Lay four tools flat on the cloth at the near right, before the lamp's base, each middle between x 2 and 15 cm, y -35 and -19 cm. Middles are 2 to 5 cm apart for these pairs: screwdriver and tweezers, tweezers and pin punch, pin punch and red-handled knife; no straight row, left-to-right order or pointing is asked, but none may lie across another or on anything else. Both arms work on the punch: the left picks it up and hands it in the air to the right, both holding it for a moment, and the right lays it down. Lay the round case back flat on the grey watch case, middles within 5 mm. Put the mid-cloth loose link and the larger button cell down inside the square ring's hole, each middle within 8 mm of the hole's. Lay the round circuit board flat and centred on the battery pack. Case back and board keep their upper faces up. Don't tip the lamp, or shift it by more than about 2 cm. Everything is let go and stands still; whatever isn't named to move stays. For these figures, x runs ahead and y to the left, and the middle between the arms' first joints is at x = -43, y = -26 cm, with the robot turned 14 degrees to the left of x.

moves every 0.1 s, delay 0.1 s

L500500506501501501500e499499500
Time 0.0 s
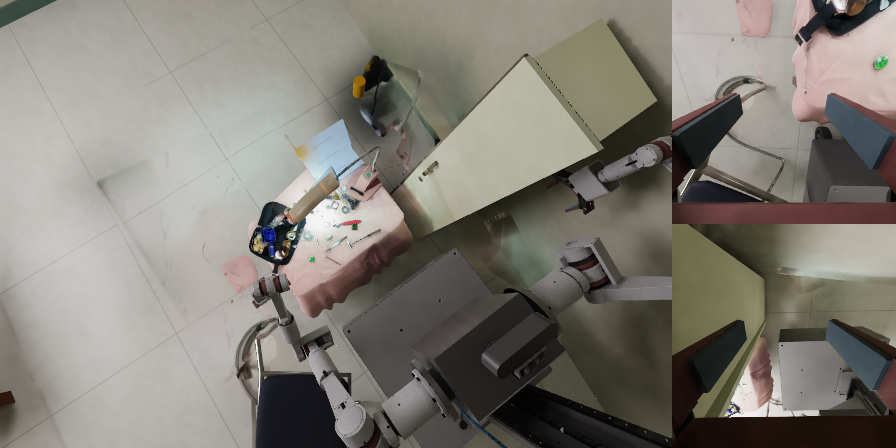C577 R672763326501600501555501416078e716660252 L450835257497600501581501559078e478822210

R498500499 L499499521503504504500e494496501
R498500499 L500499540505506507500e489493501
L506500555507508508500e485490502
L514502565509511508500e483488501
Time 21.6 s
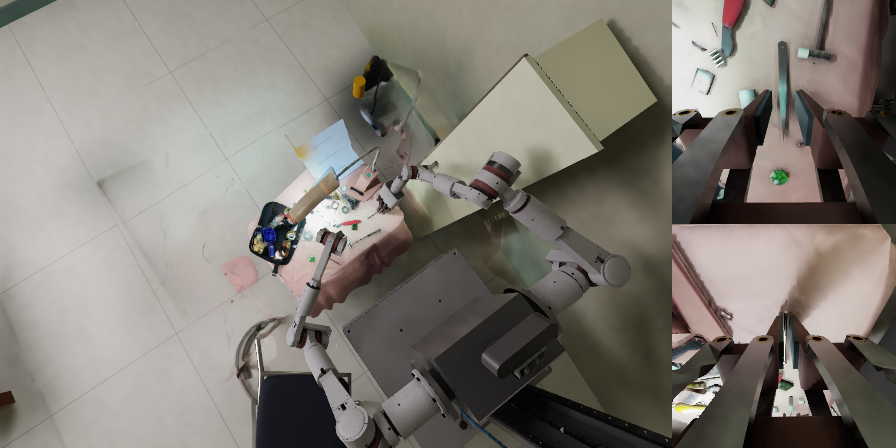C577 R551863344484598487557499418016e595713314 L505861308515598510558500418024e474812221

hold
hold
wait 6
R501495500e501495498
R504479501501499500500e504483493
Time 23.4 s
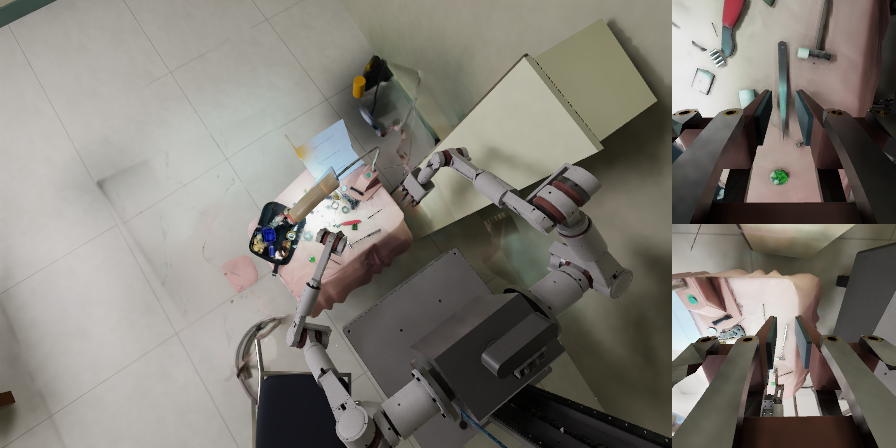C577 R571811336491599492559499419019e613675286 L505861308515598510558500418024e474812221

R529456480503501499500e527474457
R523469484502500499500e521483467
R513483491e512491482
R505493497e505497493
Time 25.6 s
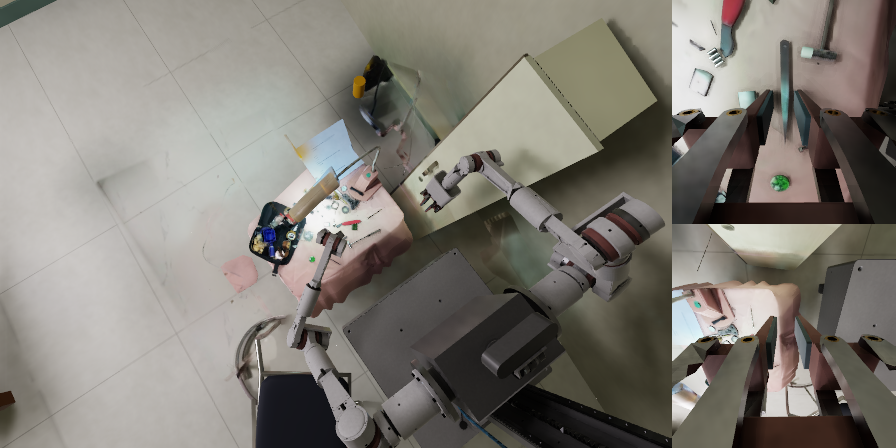C577 R581797329492600495558500418019e623665271 L505863309515598512558501419022e474814220

L500502499
L500502500
L500502500
L500502500
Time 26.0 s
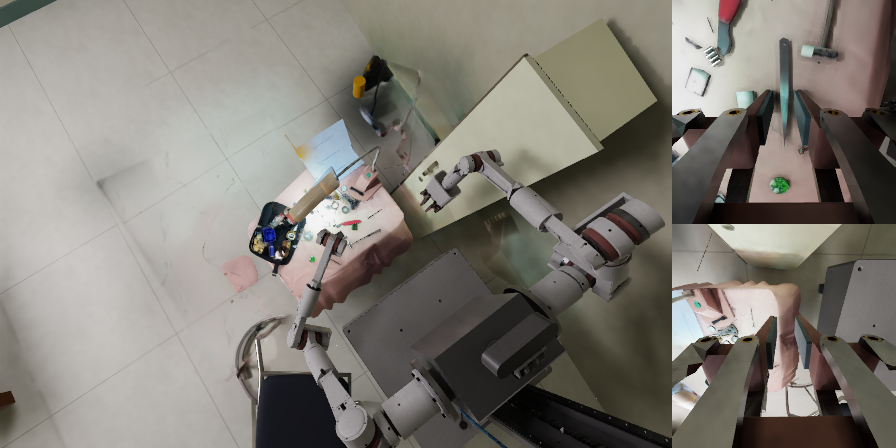C577 R581797329492600495558500418019e623665271 L505864309515598512558501419022e474814220

L500503500
L500502500
L500500500
hold
L500499500
L500498500
hold
L500500500500500500495
L500501500500500500495
L500501500500500500490
L500500500500500500491
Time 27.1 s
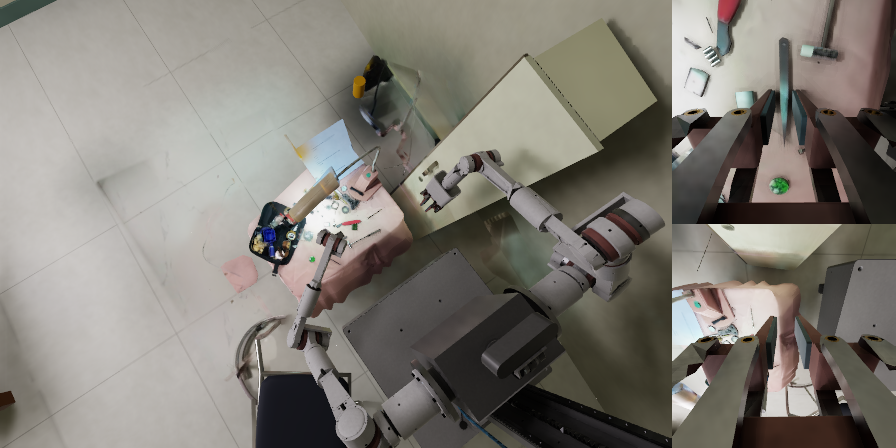C577 R581797329492600495558500418019e623665271 L506864308515598512558501419016e474814220

L500500499500500500493
L500500500500500500495
L500500500500500500495
L500500500500500500495
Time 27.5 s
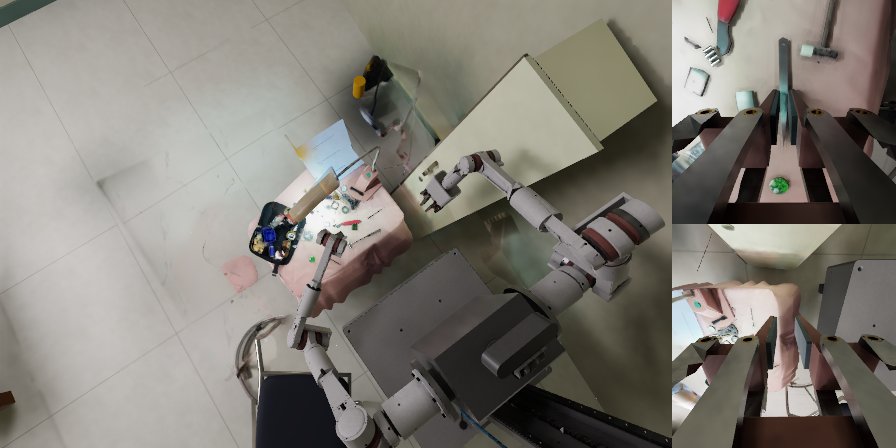C577 R581797329492600495558500418019e623665271 L506864308515598512558501419008e474814220

L500500500500500500495
L500500500500500500505
L500492500
L501484500
L509482505
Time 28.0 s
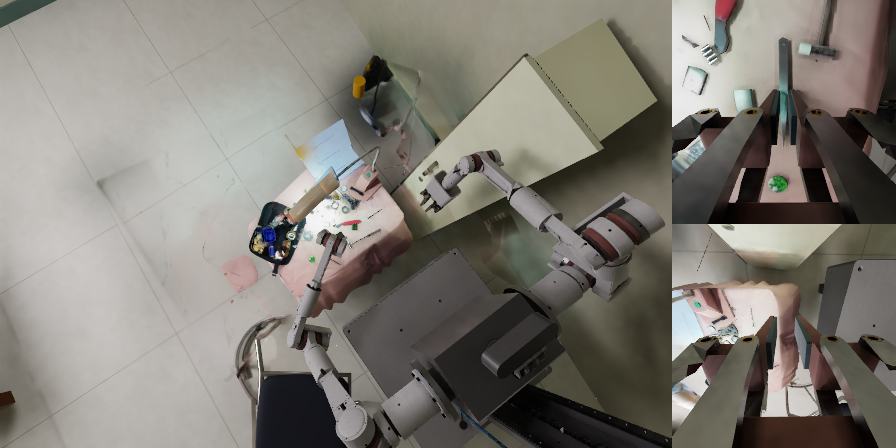C577 R581797329492600495558500418019e623665271 L506861308514598511558501419008e475813222

L516481511500501500500
L517484512
L515488510501501500500
L509494505
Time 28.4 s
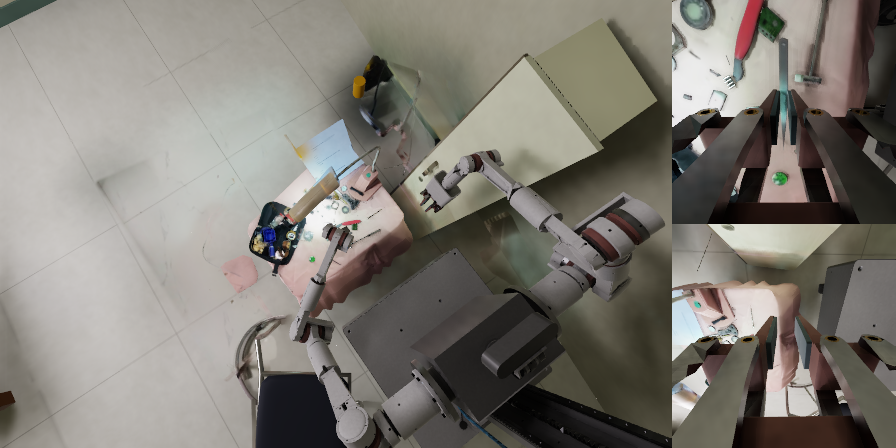C577 R581797329492600495558500418019e623665271 L512855312515598512557501418008e477810226

L503498502
L500500501
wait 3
L508502506e506498506
L529507521499500499500e520493520
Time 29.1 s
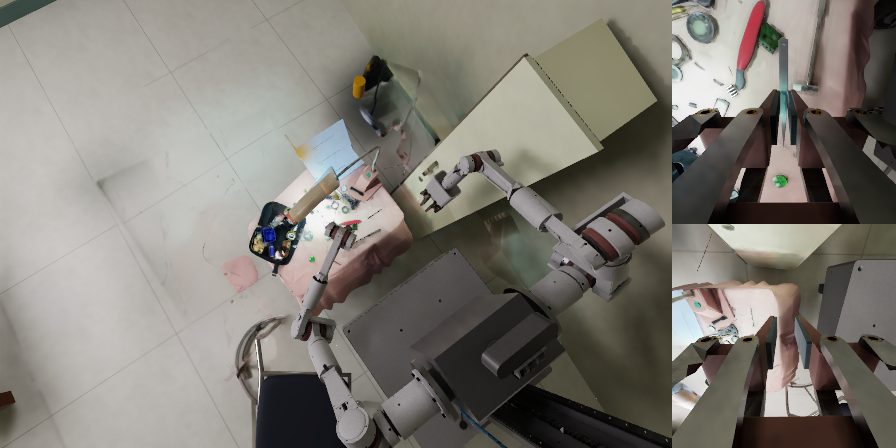C577 R581797329492600495558500418019e623665271 L514855313515598511557501418008e481808230

L553511537499501498500e537487534
L567511544e549481540
L570509540499502500500e553477539
L560505531500502501500e547477531
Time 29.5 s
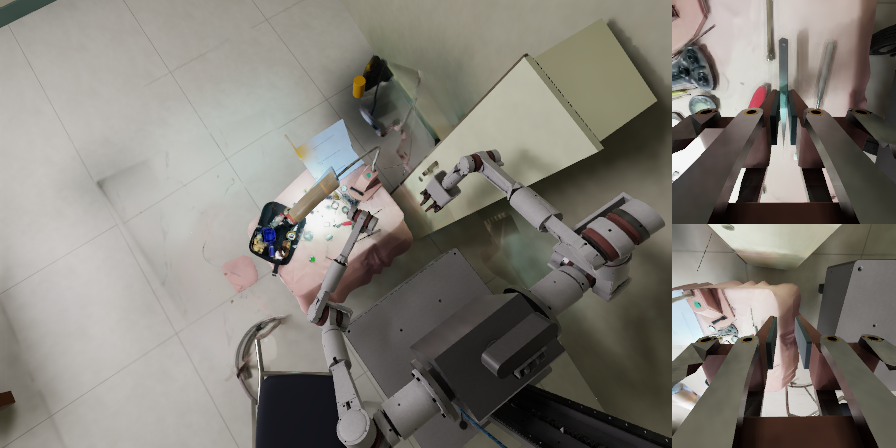C577 R581797329492600495558500418019e623665271 L539860330517598509556499417008e495803241

L538501519e530485518
L515499507e513493507
L502500501
hold
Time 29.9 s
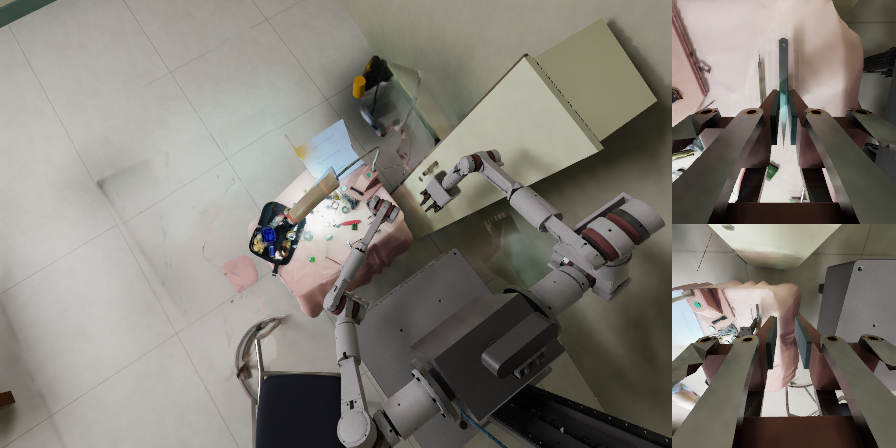C577 R581797329492600495558500418019e623665271 L550860335516598510555500416008e505798248

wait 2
L500503501500500501500
L500505501
L500506501
L500506501500501501500
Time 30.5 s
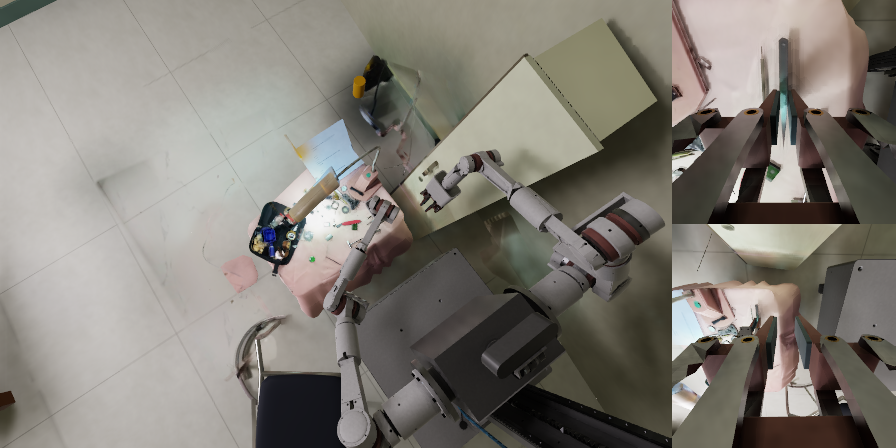C577 R581797329492600495558500418019e623665271 L549862336515598510555500417008e505798248

L500505501
L500505500
L500503500
L500501500
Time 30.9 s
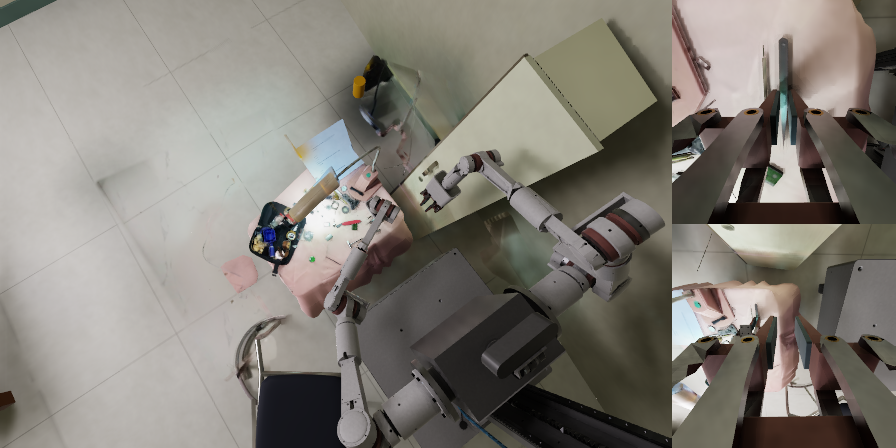C577 R581797329492600495558500418019e623665271 L548863337514598510555501416008e506798248

L500501500500500500514
L500500500500500500508
L500500500500500500505
hold
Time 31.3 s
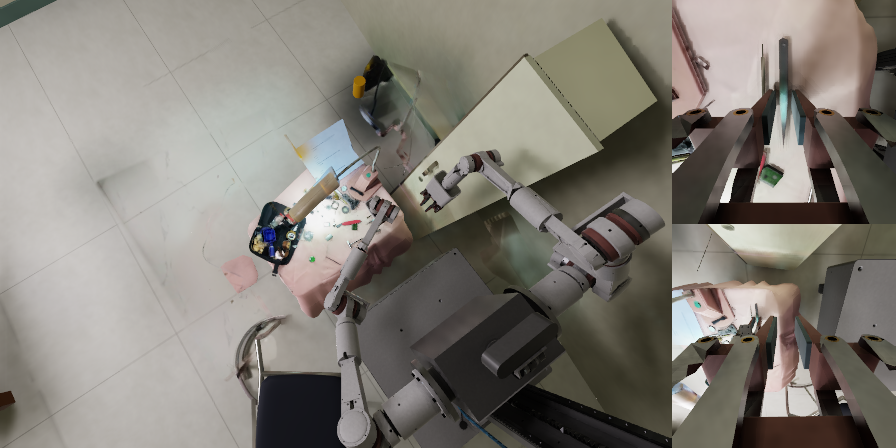C577 R581797329492600495558500418019e623665271 L548864337514598510555501416017e506798248

hold
hold
L498490498500502500507
L496481496500503500507
L491481490500509500505
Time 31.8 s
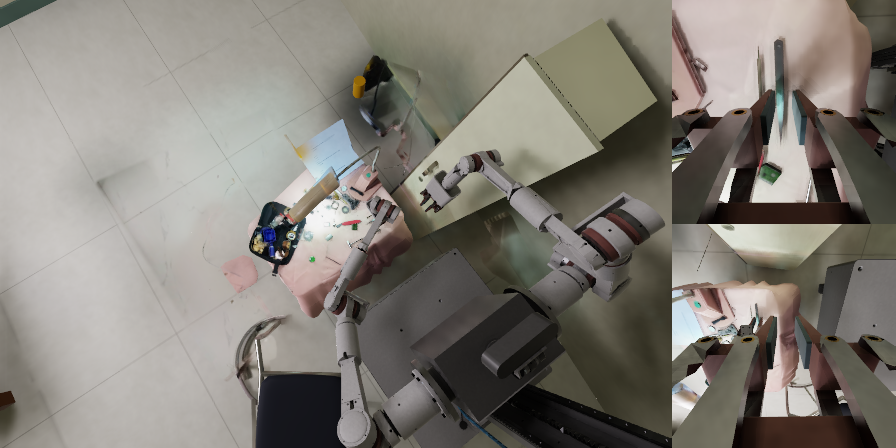C577 R581797329492600495558500418019e623665271 L549860335514598510553501415021e504798248

L484482484500515500500
L483485484500514501500
L484486486500513501500
L491492493500507500500
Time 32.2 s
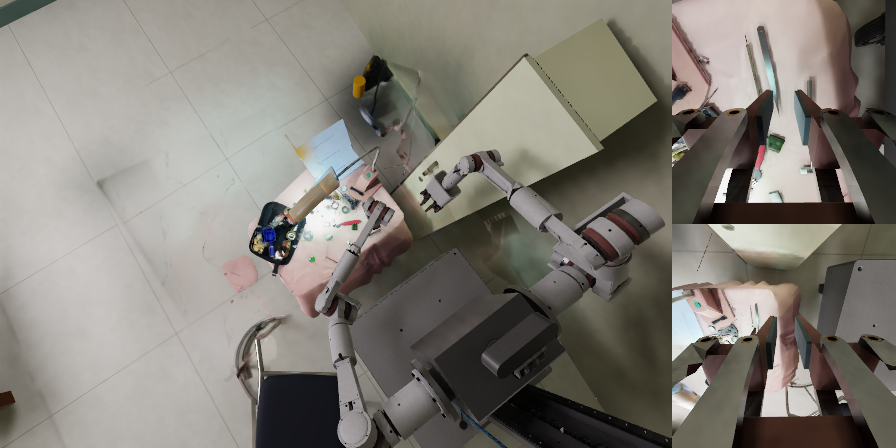C577 R581797329492600495558500418019e623665271 L542853328516599506532501405022e498797247

L497499499
hold
hold
L498500498500501500500e499501499
L491503492500506500500e494505495
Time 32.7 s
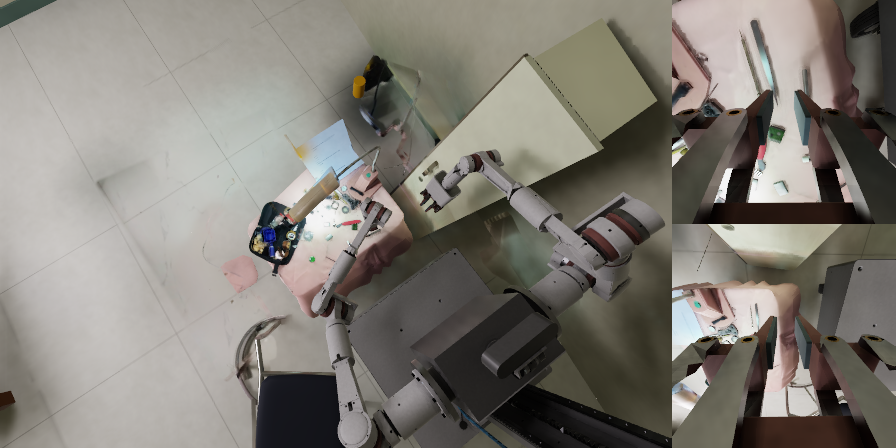C577 R581797329492600495558500418019e623665271 L541852328515599506531501405022e495798245

L482506484500511500500e488511489
L474508476500515500500e483515483
L469510470499519500500e479518478
L464511465499521501500e478519474
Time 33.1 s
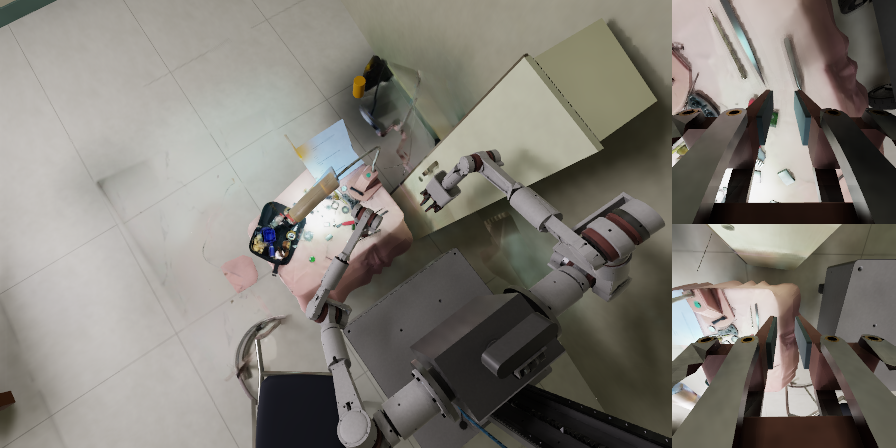C577 R581797329492600495558500418019e623665271 L529856316516599502502501400022e487804237

L462511462500522501500e476521470
L462510460500522500500e476520468
L463508459500521500500e478518468
L467506462500519501500e481515470
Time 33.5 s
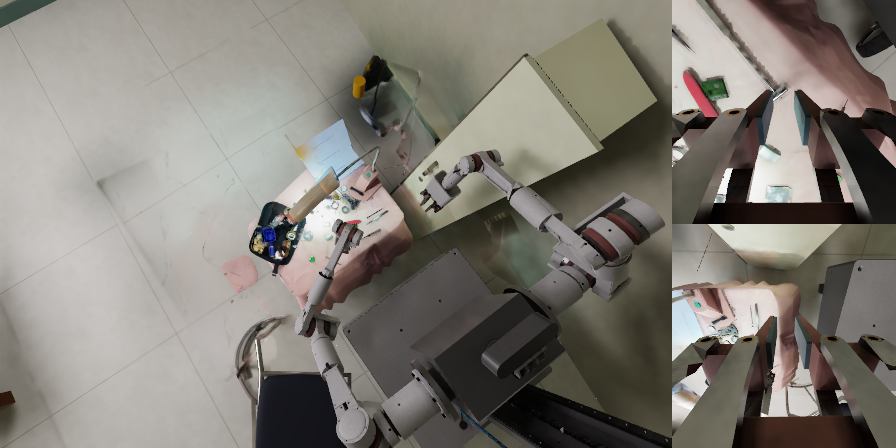C577 R581797329492600495558500418019e623665271 L515859301515599497472502404022e480810227

L472505467500516501500e484511475
L480504475500512500500e488508480
L488502485500507500500e493504489
L495501495e498501496
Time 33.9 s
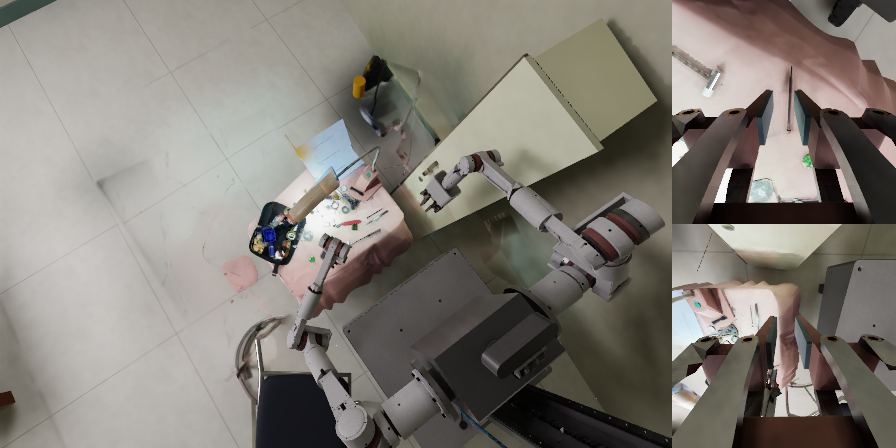C577 R581797329492600495558500418019e623665271 L506860290513599495454502411022e474814219

hold
hold
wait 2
L500501500500500500496
L500502499
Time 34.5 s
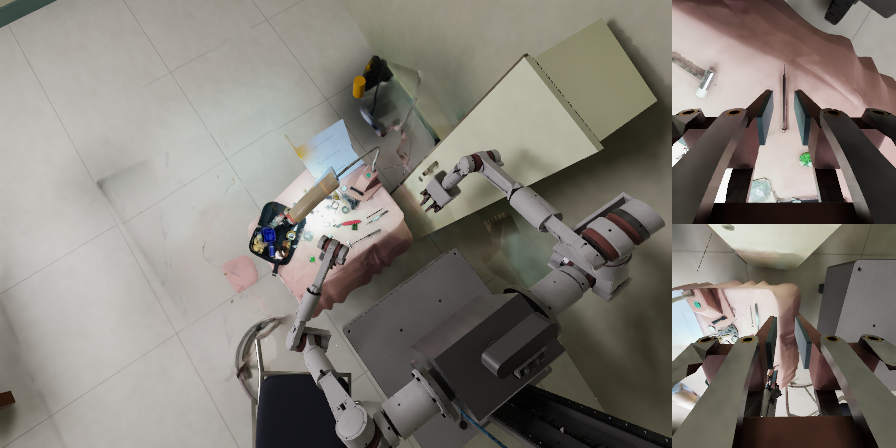C577 R581797329492600495558500418019e623665271 L506860290513599495453501412020e474815218

L500502499
L499502499
L499502499
L499503499
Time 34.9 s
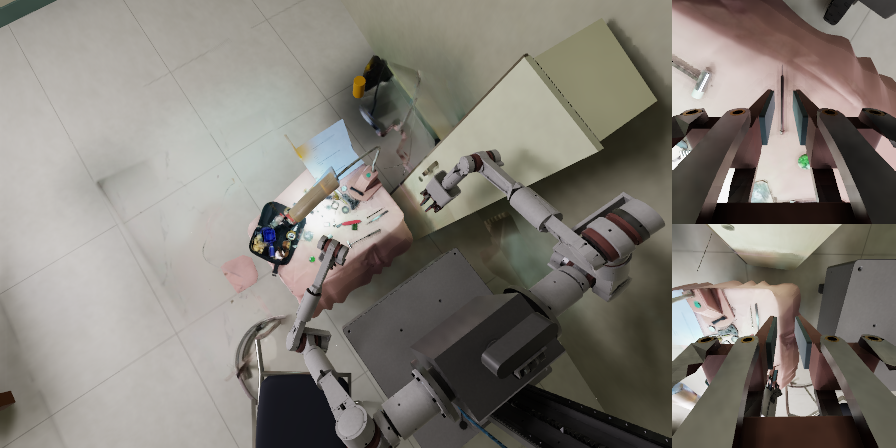C577 R581797329492600495558500418019e623665271 L505861289513599494453501412019e474815217

L499503500
L500502500
L500502499
L499503499
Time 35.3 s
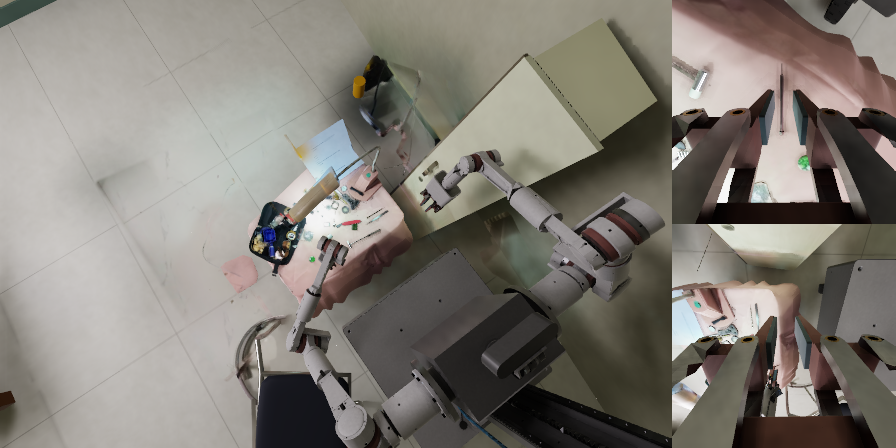C577 R581797329492600495558500418019e623665271 L505862289513599495453501411019e474815217

L499503499
L500502500
L499502500
L499502499
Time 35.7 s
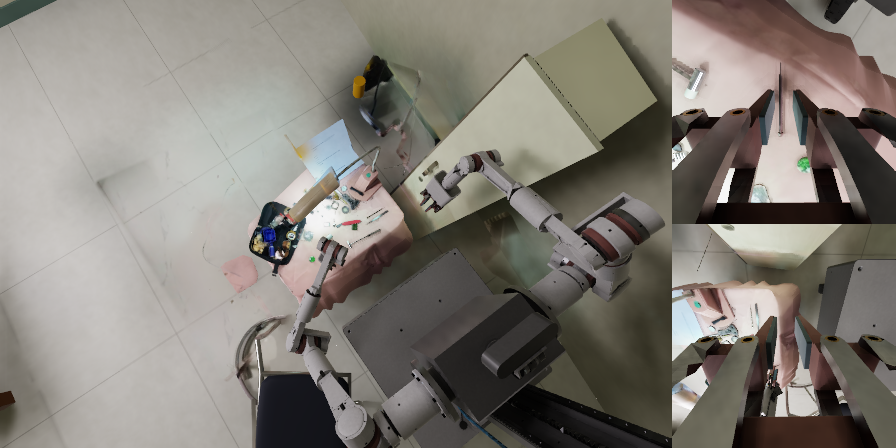C577 R581797329492600495558500418019e623665271 L505863289513599495453502412019e473816216

L500502499
L500502500
L500502500
L500502500
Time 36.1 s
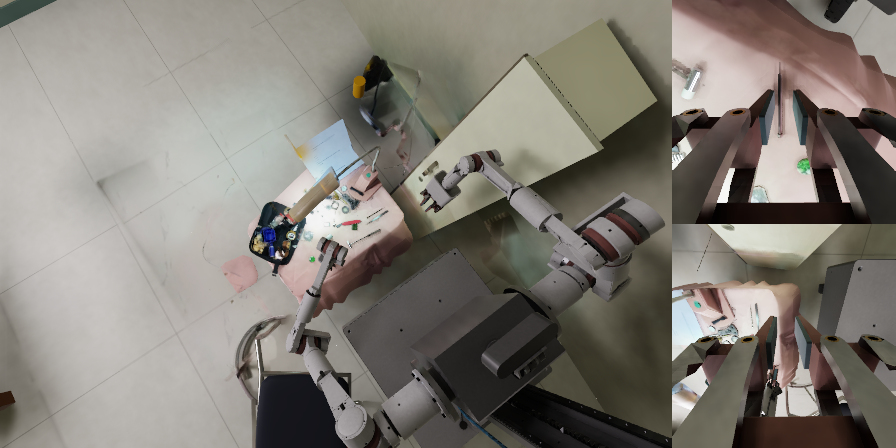C577 R581797329492600495558500418019e623665271 L505863289513599495453502412019e473816216

L500503500
L500502500
L500502500
L500500500
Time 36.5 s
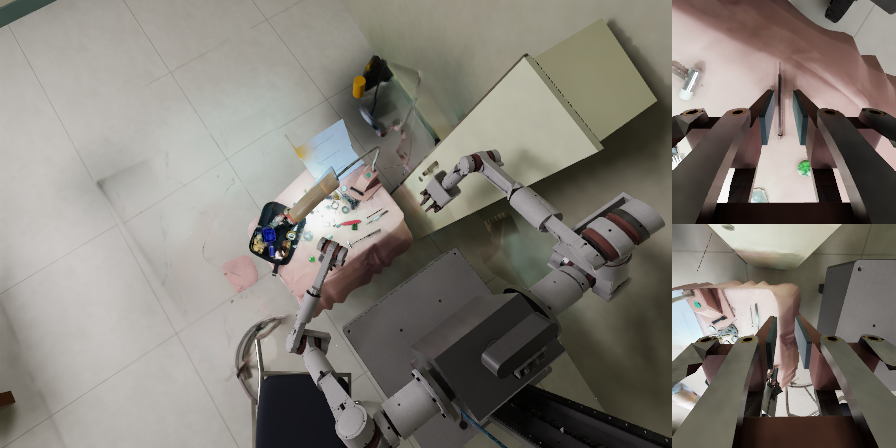C577 R581797329492600495558500418019e623665271 L505864289513599495453502412019e474816216

L500500500
hold
L500500500
L500499500
L500498499
hold
L500500500500500500495
L500500500500500500495
L500500500500500500492
L500500500500500500493
L500500500500500500494
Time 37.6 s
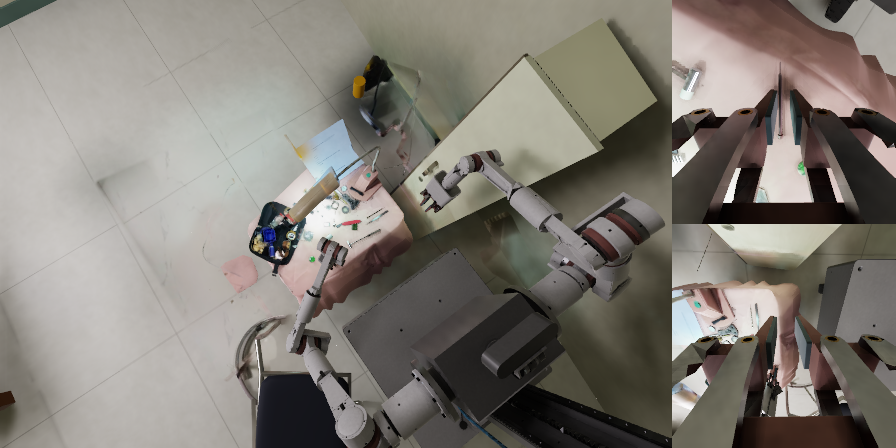C577 R581797329492600495558500418019e623665271 L505864289513599495453502412008e474816216

L500500500500500500495
L500500500500500500495
hold
hold
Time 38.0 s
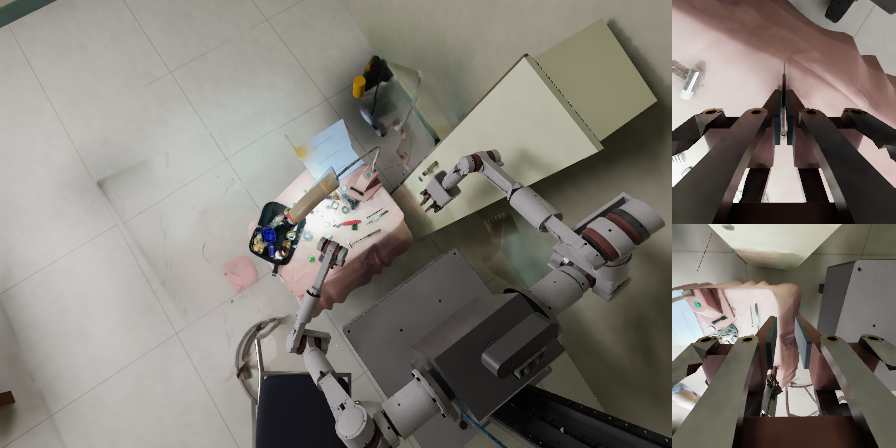C577 R581797329492600495558500418019e623665271 L505864289513599494454501411004e474816217

hold
L501490501500499500505
L502479502500497500500
L509480509500491500500
L516483515500485500500
L518485515500485500500
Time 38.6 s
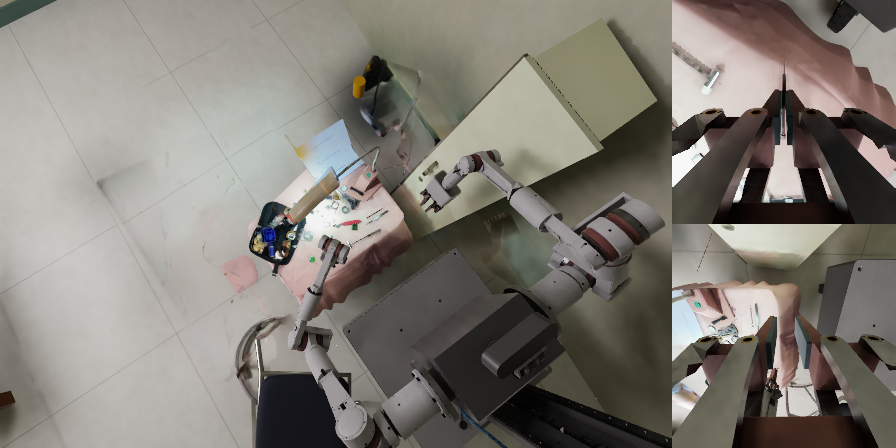C577 R581797329492600495558500418019e623665271 L509857292514599496466501406004e477815220

L517486514501486500500
L510492508501493500500
L503498502
hold
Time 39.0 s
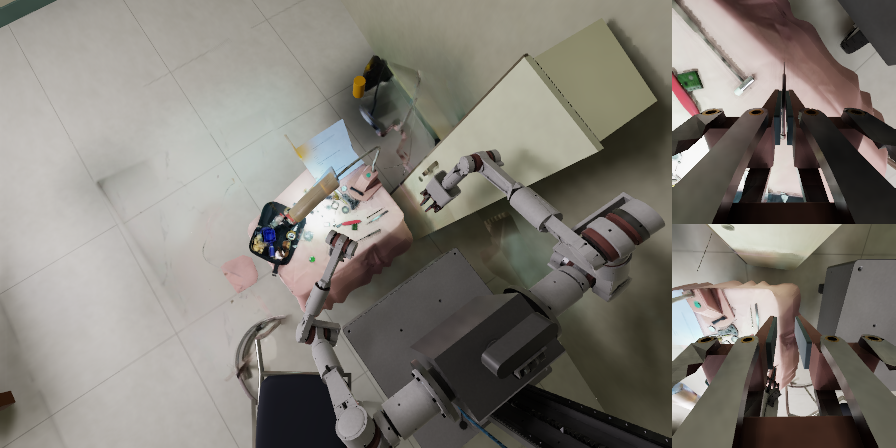C577 R581797329492600495558500418019e623665271 L513853295514599498478501402004e482815224

hold
L504500504500498499500e502499503
L514503514499494499500e508496510
L527506525499489499500e515492518
L538507534499484499500e522489524
